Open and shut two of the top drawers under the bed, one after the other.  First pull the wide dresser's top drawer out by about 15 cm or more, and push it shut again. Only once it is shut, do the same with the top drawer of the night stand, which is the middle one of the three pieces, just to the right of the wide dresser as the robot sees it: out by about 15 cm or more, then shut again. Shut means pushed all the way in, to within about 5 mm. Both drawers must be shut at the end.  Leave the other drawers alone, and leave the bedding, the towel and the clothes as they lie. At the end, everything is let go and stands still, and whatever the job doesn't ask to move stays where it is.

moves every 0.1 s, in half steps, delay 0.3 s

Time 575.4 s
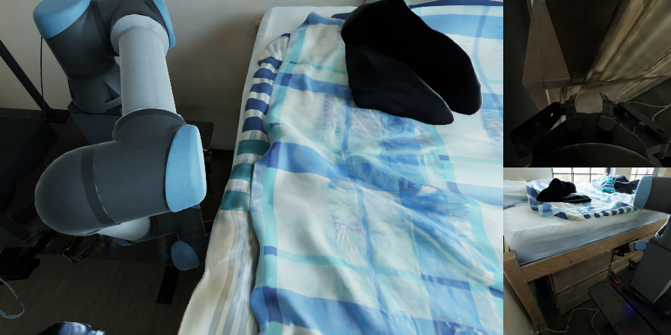C552 R507717354573549548459587473046

R489494499
R495496497
R498496497
R500498497
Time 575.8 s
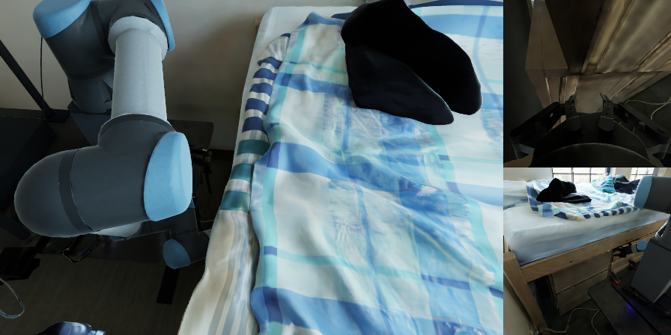C552 R503716355573549547459587474046

hold
hold
hold
R500506472502506499500
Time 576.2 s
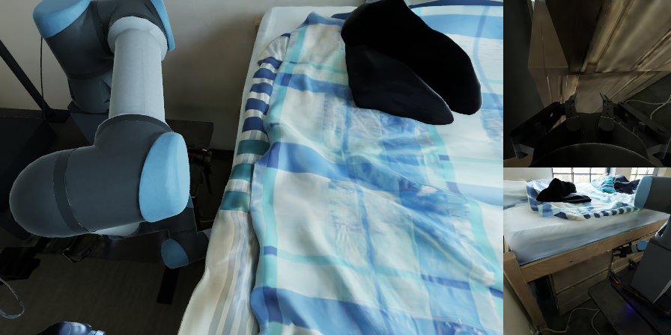C552 R503716354573549547459587474046

R494520397502518499500
R481536303502534499500
R460546219502548496500
R460540258502542499500
R444536248502544496500
R445526293503536498500
R457518350502526499500
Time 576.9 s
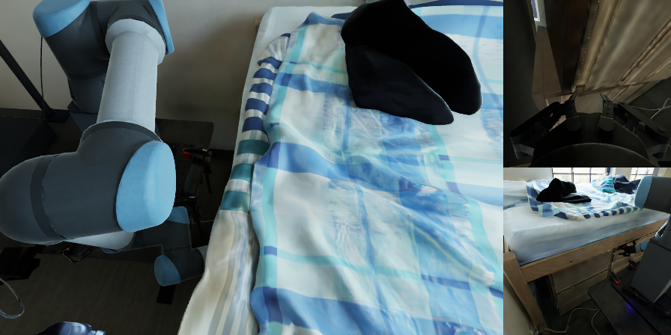C552 R500720327580548535456588481046

R471512406502516499500
R483508450502510499500
R491508479
R497506493
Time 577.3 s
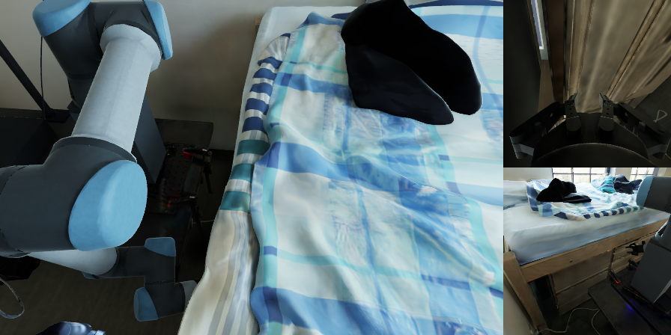C552 R495722307584548525455588486046

R497506500
R498506501
R500504503
hold
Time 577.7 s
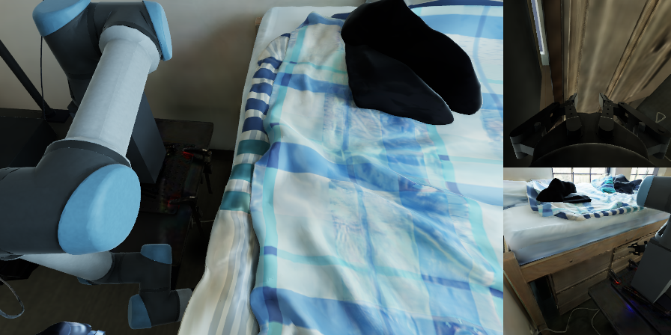C552 R494722304585547524455588487046

hold
hold
hold
R507498499
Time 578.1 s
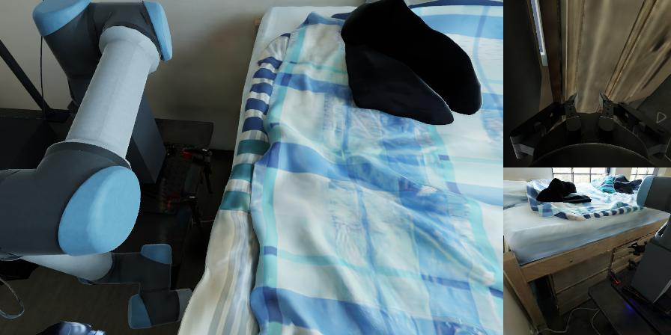C552 R494723304585547524455588488046

R513498500
R517498499
R520498497
R522498498
R519498498
R519498498
R514498499
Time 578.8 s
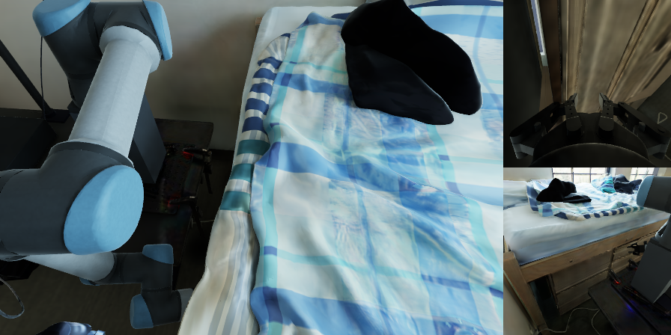C552 R496723304585547524455588488046

R514500499
R513500500
R513500500
R513500500
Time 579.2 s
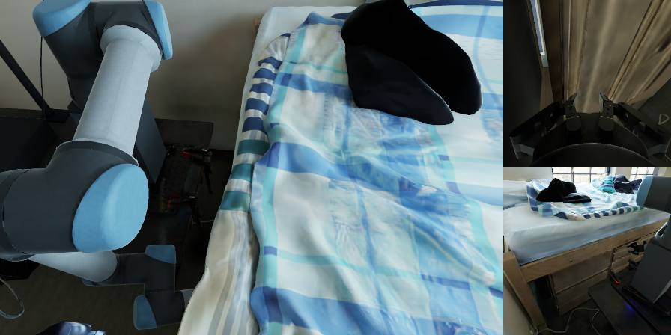C552 R498723304585547524455588488046

R513500500
R512502498
R510502500
R510502500
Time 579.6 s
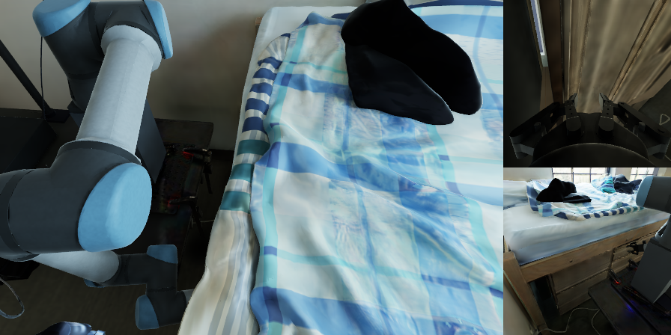C552 R499723304585547524455588488046

R507504499
R507504499
R506504501
R506506501
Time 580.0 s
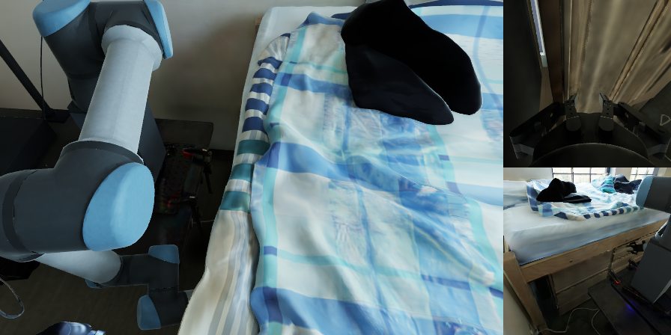C552 R500723304585547524455588488046

R506506501
R506506501
R503504500
R503504500
